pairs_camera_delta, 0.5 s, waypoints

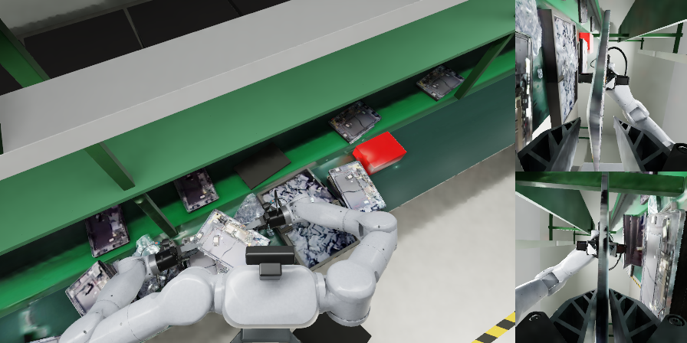R -45 223 1121, -93 32 -16, 1 46 89, 8. L -216 286 1087, 93 -30 23, 4 -53 -85, 29. Camera 1292, -1 -48 -88

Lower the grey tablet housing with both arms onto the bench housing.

R: position x=-51 y=+53 z=-10 rotation rx=+1.1 ry=+6.5 rz=+10.6 grip=-8 | L: position x=-36 y=+46 z=-2 rotation rx=-4.6 ry=-15.1 rz=-6.2 grip=+6
